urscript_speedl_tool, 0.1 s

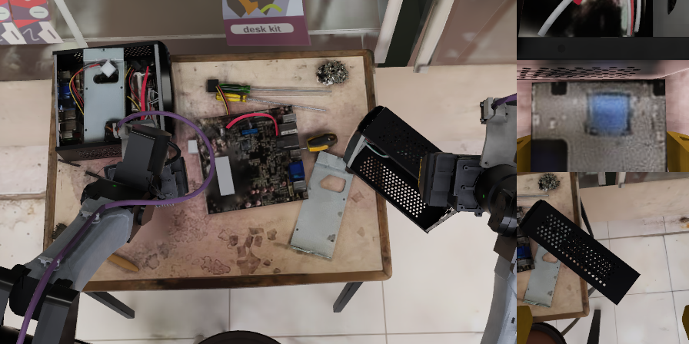R 271 752 211, 3 88 47, 100 -1 -6, 93. L -184 1031 287, -5 89 45, 99 -1 14, 75. Camera 1052, 0 96 27, 100 0 0

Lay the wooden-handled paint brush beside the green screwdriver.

speedl(in_tool([0.000, 0.000, 0.000, 0.00, 0.00, 0.00]), a=5) # right
rq_move(0) # right
speedl(in_tool([-0.006, -0.001, -0.017, 0.00, 0.00, 0.00]), a=5) # left
rq_move(87) # left
